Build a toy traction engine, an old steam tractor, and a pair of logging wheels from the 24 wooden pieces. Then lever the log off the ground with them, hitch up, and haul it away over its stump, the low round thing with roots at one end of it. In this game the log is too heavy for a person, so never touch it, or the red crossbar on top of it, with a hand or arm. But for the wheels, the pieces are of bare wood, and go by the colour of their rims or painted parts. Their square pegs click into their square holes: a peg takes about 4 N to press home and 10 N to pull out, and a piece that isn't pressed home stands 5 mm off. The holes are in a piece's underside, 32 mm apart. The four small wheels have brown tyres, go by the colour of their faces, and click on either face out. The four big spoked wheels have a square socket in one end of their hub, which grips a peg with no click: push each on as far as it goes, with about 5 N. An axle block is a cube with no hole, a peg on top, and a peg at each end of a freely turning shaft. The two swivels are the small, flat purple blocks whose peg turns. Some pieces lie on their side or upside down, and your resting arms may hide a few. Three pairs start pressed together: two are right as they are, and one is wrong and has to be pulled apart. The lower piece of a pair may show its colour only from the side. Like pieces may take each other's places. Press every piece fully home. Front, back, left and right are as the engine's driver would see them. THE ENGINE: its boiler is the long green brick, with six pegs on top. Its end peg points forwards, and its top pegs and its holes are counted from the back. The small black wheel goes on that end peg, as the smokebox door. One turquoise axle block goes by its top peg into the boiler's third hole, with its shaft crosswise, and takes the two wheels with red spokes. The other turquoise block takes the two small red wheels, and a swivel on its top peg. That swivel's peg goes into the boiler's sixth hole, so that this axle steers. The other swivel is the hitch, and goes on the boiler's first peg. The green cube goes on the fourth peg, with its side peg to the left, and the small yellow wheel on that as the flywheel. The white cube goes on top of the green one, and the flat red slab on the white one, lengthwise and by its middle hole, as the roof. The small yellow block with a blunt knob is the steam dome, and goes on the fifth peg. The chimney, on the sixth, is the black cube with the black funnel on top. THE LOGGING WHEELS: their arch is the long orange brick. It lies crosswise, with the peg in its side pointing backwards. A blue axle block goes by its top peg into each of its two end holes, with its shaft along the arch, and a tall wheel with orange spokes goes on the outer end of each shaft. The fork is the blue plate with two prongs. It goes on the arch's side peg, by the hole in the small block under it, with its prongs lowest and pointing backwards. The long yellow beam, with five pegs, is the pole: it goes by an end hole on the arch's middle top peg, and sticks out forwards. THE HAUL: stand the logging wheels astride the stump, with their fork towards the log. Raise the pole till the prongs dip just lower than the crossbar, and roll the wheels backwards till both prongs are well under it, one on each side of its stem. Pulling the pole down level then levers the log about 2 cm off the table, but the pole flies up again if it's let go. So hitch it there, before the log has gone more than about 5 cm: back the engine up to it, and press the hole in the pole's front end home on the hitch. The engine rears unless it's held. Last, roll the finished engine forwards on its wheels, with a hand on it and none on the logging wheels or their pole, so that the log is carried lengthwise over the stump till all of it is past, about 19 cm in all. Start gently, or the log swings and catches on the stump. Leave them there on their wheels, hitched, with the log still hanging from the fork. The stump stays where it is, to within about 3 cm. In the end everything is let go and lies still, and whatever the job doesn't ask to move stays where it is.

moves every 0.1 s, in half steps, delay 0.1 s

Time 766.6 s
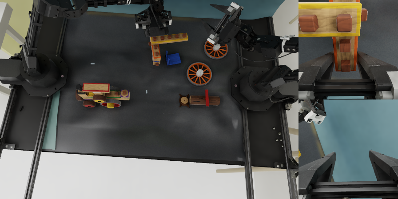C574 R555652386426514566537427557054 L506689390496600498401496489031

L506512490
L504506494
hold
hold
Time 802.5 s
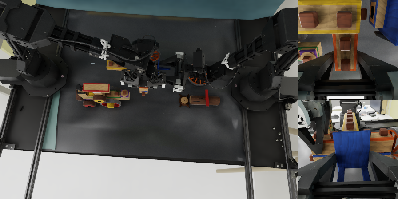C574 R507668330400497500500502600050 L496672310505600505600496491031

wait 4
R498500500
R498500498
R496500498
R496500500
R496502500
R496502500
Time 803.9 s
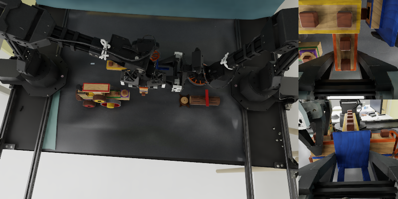C574 R506667330400496500500502600050 L496672310505600505600496491031

R492502500
R492500500
R494500500
R496498502
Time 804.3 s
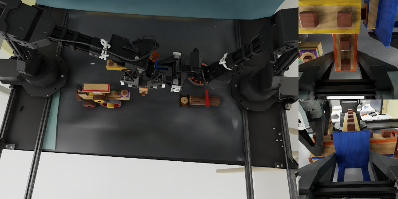C574 R504668330400497500500502600050 L495672311504600505600496491031

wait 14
R496500500
R490500500
R486500501
R484498501498502502490
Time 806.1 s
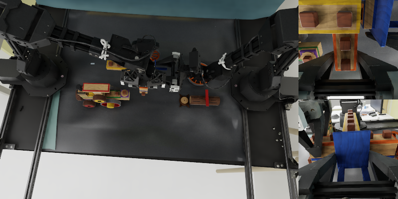C574 R503668330400497500500502600050 L495672311504600505600496492031

R482498503
R482498501
R488498501
R492498502 L504498498
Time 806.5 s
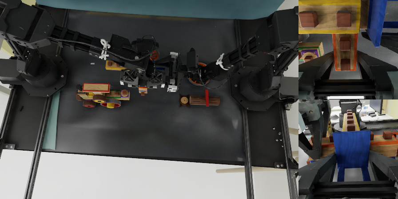C574 R501668330400496501501503600050 L495672311503600505600497492031

R494496500 L506498498
R494496500 L506498498
R502496500 L506498498
R510496500 L506498498
R520496499 L506498500
R526496499 L506498498
R522496499 L502498498
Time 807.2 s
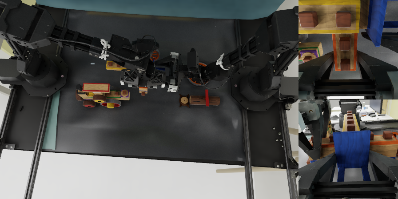C574 R503668330400496501501503600050 L496672311505600505600495491031

R514496499
R512498499
R510498500 L496500498
R510498500 L496500498
R510498500
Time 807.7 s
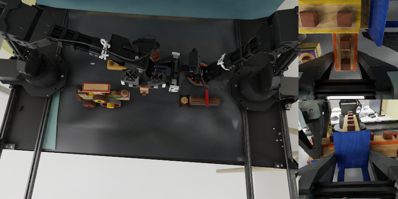C574 R503668330400495501501503600050 L496672311506600506599495491031

R510500500 L496502498
R508500500 L496502498
R508500500 L496502498
R508502500 L496502498
R508500500 L496502498
R508502500 L496504498
R508502500 L496504498
R508502500 L496504500
R506502500 L496504498
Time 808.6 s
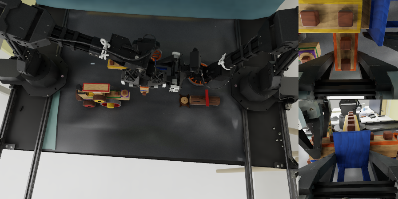C574 R504667330400495501501503600050 L497672311506600506599494491031

R506502500 L496504500
R506502500 L496504498
R506502500 L496504500
R500502500 L496504500
R492502500 L496504500
R492502500500500498515 L494504498
R496504500500500498515 L496504500
R498504500500500498512 L498504500
L502502502
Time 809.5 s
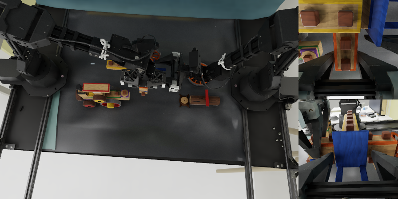C574 R503667330400496501501503600063 L495672310504600505600496492031

L504502504
hold
hold
hold
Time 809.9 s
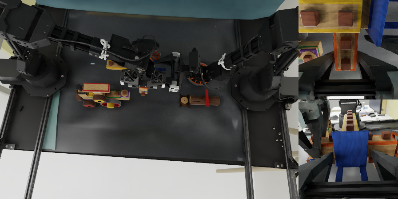C574 R503668330400496501501503600063 L495672310504600505600496491031

hold
R524502497
R552502496
R576500493
R586496492
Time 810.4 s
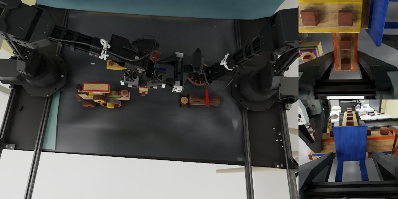C574 R510668330400496502501503600063 L496672310505600505600496491031

R608484489500500500490
R628474486498500500490
R596506498473504481494
R554544510450508462500
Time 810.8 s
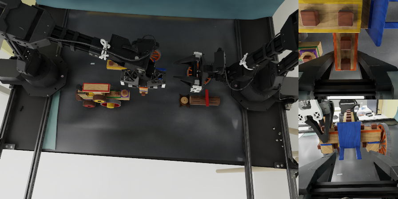C574 R528665329400498503503508600053 L496672310505600505600496491031

R517574523436516449500
R499584530434522445500
R493576530434528445500
R493568530436532447500
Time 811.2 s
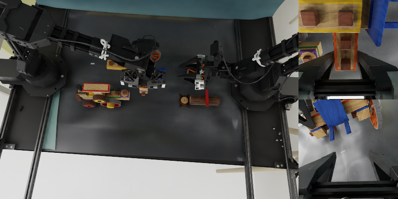C574 R529678333405532508522545587053 L496672310505600505600496491031

R503556528440538449500
R513548527442542451500
R523532525446546452500
R533524527448550450500
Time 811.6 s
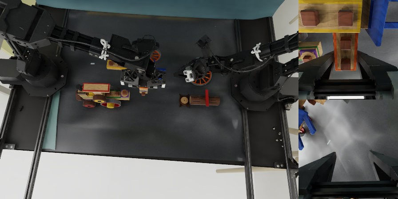C574 R531687338423563512557560555053 L496672310505600505600496491031

R543512522450554450500
R551502518452558452500
R559490515460558452500
R565480513464560450500
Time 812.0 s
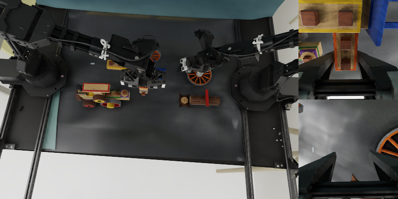C574 R540689341450586511586549510053 L496672310505600505600496491031

R575468511468562449500
R578460509472564449500
R576474505478560451500
R570490503482556455500
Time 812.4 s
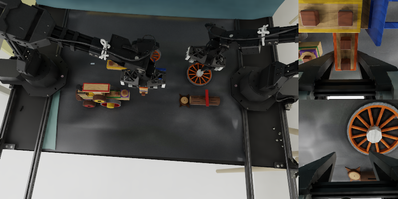C574 R554684342482598507592519467053 L496672310505600505600496491031

R544522502491534470500
R522546503495514484500
R508540502500502492500
R510524500
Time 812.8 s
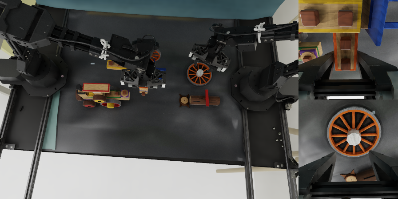C574 R558688342493600504588508453053 L496672310505600505600496491031

R510512500
R508510500
R508510500
R510510502
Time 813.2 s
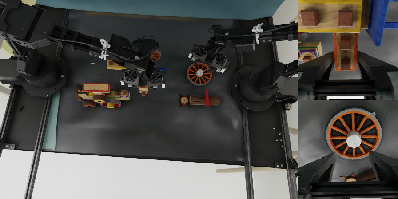C574 R558689342494600505588508453053 L496672311505600505600496491031

R508508500
R506504500
hold
hold
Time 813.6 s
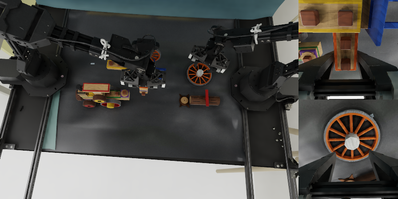C574 R559690342496600505588506453053 L496672311505600505600496491031

hold
R502502500500490500500 L501500518500480500490
R502506498498480500500 L500498534498462500490
R502506498498472500500 L497496562498436500490
R502504500500472500500 L494492580498420500490
R502504500500472500500 L490488589500412500490
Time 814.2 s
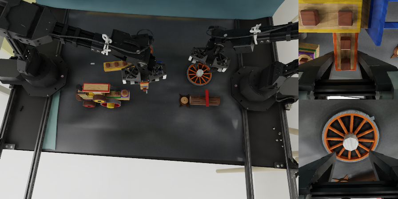C574 R560690342495600503594505466053 L497673319502600506597497525031

R500504500500472500500 L486484587500410498490
R500504498498472500500 L482486583500410498490
R502504498498470500500 L480486581500410500490
R500502498498472500500 L477486577500412500490
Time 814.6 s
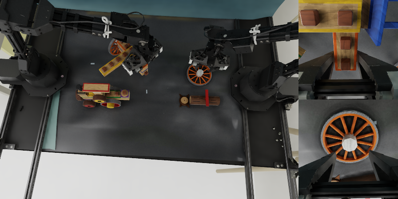C574 R560691342495600502599505484053 L497672336498600508567495574031

R500502498500472500500 L473486575500416500490
R498504498500474500500 L476488557500434500490
R498508498500474502500 L482488543500450500490
R498530498500482502500 L489490517498472500490
